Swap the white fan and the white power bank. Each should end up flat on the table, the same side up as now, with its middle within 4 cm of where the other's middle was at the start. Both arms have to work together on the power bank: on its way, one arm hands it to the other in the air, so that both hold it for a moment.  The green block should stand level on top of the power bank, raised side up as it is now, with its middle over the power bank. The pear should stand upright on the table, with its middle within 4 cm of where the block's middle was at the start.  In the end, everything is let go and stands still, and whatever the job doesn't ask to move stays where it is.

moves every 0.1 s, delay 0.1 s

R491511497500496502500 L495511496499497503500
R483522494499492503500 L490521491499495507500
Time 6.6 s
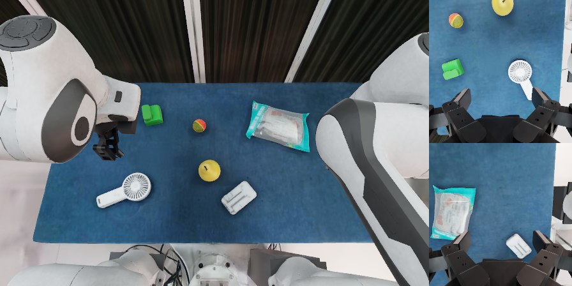C569 R569642299498600498494498400085e564556182 L447639306500600502494502400085e438556187

R474533491499488505500 L484533487498492511500
R468541489498486507500 L480541484498491514500
R467542489498486508500 L479542484498491514500
R467543489498485508500 L478543484498491514500
R467543490498485509500 L477543484498490515500
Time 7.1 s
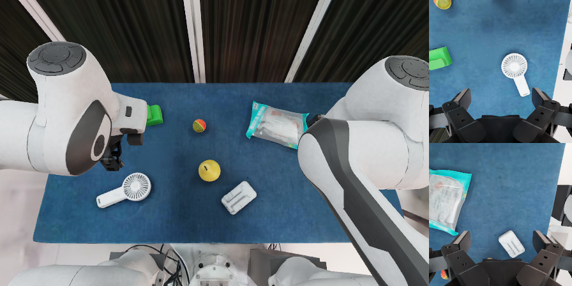C569 R561652296495600497509497400085e566555182 L443649302489599498503499400085e441556187

R468541490497486509500 L477541485498490515500
R468542490497486509500 L477542486498490515500
R468543490497486509500 L477543486497491515500
R469542491497486508500 L478542487497491514500
R469543490497486508500 L479543486497491514500
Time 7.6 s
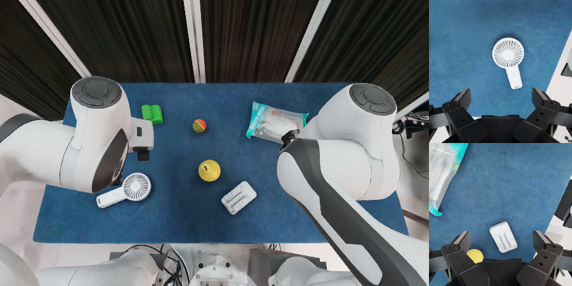C569 R550665292488599494527497404085e570553188 L436662295474596494515498401085e446555189

R468543490497486508500 L479543486497491514500
R470541490497486508500 L480542487497491513500
R470542490496486507500 L480543486497491513500
R471542490496486507500 L480543486496491513500
R472541490496487507500 L482541486496492512500
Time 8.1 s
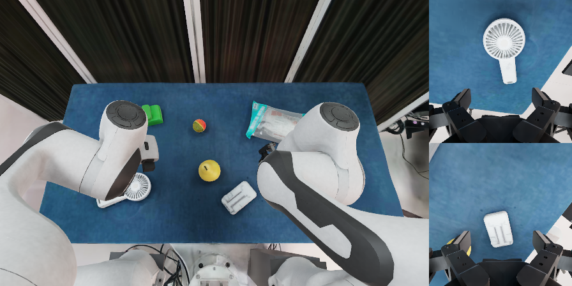C569 R540677289483598490542498409085e572550198 L430674291461591488525499403085e450552198

R480533493497491505500 L488533490497494508500
R484529494497493504500 L491529492498495506500
R486525495498493504500 L491525493498495506500
R486521496498494504500 L491522494498496506500
R488519497498494504500 L492521494498496505500
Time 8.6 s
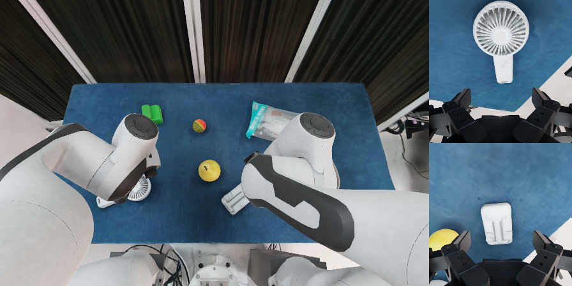C569 R532688286479597485555499416085e570548212 L424685286451585482534499406085e452549212

R489517498499495503500 L494519496499497504500
R491516499499496503500 L496517497499497504500
R491514500499497502500 L496515498499498503500
R492514500498497502500 L497514499499498503500
R492514500498497502500 L497514500499498503500
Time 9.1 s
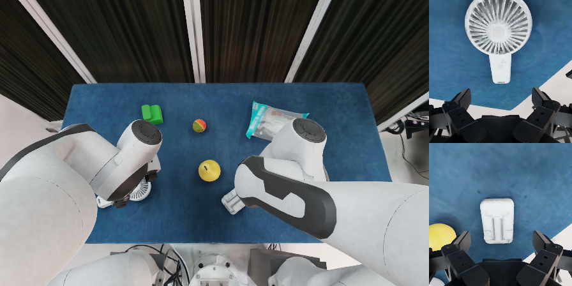C569 R529692284477596483559500419085e568547218 L422690284448582479537500407085e452548220

R493513501499497502500 L498513500499498503500
R495511501 L499512501
R497509502 L500509502
R498507502 L500507502
R498506502 L500506503
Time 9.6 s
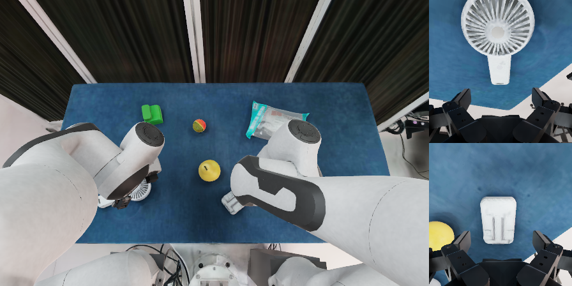C569 R527694284477596482562500421085e566547221 L421692283446581477539500408085e451548224

R498505502 L499506502
R498505502 L500505502
R499504501 L501505501
R499503501 L501503501
hold
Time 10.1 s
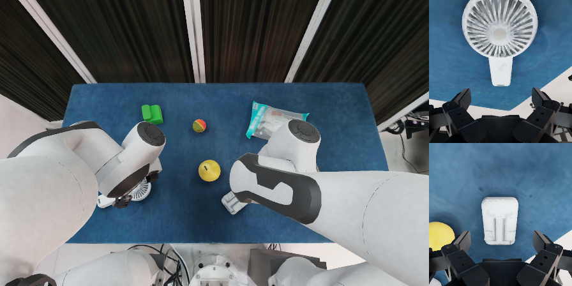C569 R527696284476595481562500421085e565547223 L421693283446581477539500408085e450548227

hold
hold
hold
hold
hold
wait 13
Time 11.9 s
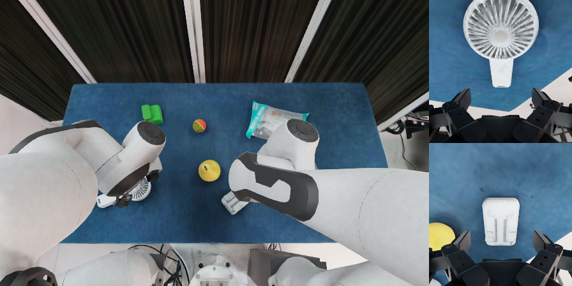C569 R527696285476595481562500421085e565547224 L421694284446581477539500408085e449548228

R501500498 L500500498
R501500498 L500500498
R501500498 L500501498
R501500498
hold
hold
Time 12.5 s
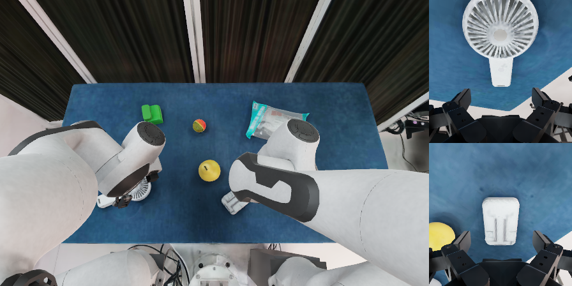C569 R527696284476595481562500421085e565547223 L421694284446581477539500408085e450548227

hold
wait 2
R500509500 L501509500500500499481
R499518500 L501518500500500499481
R499526501 L501526500500499499482
R500532502 L503532498
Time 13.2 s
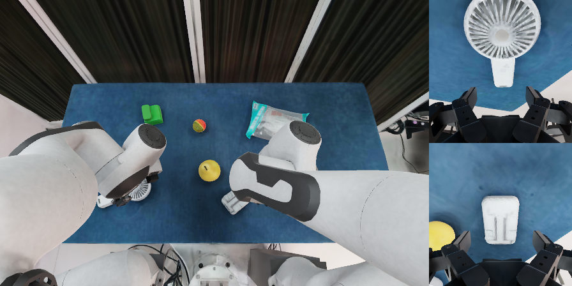C569 R526696284474595482561502421085e564548224 L420694284444580480537502407067e449548228

R501533503499500497500 L505532498497497497500
R501531504498500497500 L507531498497497497500
R501528506499499497500 L506527501497497497500
R499524508499499497500 L506523504497497497500
R499520509 L505518505498496498500
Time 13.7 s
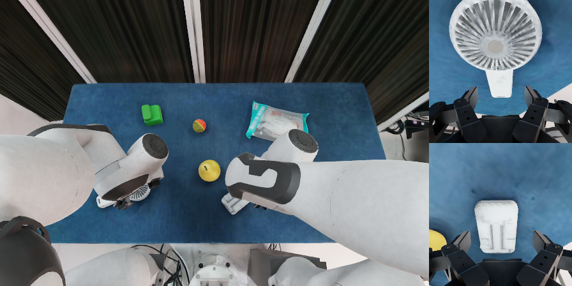C569 R527703282474595482560501420085e560549231 L420701282444580481536503407066e445549237

R498519509 L504517505498496498500
R498519508 L503518505498496498500
R498519508 L502519504498497498500
R498519507 L502519503498496498500
R498517507 L502517503497496498500
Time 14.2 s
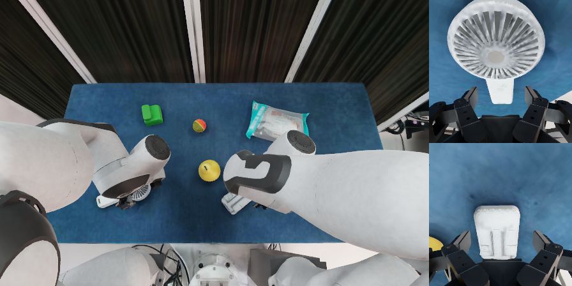C569 R527706283474595482560501420085e557550235 L421704283443580481535503407066e443549242

R497515506 L502515503497496497500
R497513506 L501512504497496498500
R497512506 L500511503498496498500
R497511506 L499510503498496498500
R497511506 L499510503498496498500
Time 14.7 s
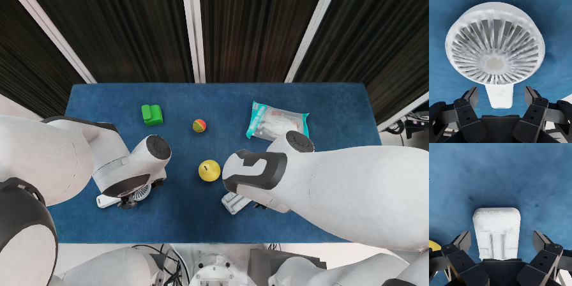C569 R527708283474595482560501420085e556550237 L422706283444581481536503407066e441550245

R498511505 L500510502498497498500
R499510502 L501509499497498499500
R501508500 L502508497
R502504499 L502505496
L500501498
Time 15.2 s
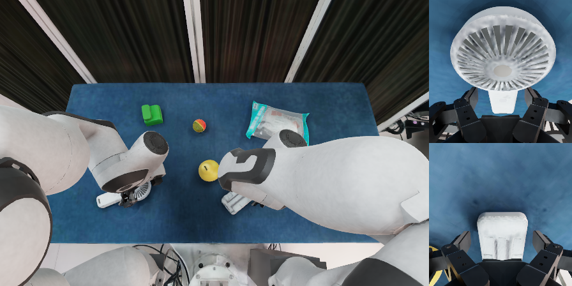C569 R526711284476595481561499421085e553552241 L421708284447581478539500408066e438551249

R500497500 L499498499
R500496500 L498496500
R500496500 L499496501
R500496500 L499496501
R500496500 L499496501
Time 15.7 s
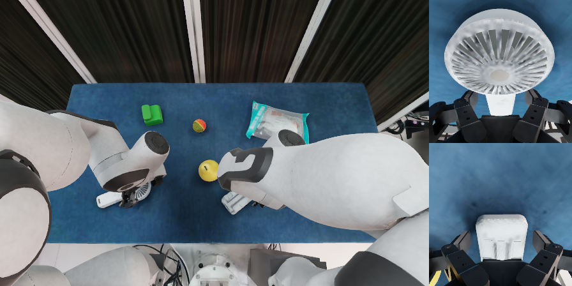C569 R526711284477595481561499421085e552552242 L421709284446581476539499408066e437552251

R500496500 L499496501
R500496500 L500496500
R500496499 L500496500
R500497499 L500496500
R501498498 L499496500
R502499497 L499497499
R502500496 L500498498
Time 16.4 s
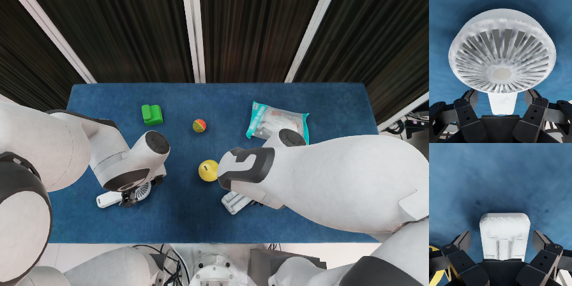C569 R526710285476595482561500421085e553552241 L421708284446581477539500408066e438552250

R502500497 L500500497
R501500498 L501500496
L501501497
L501501498
hold
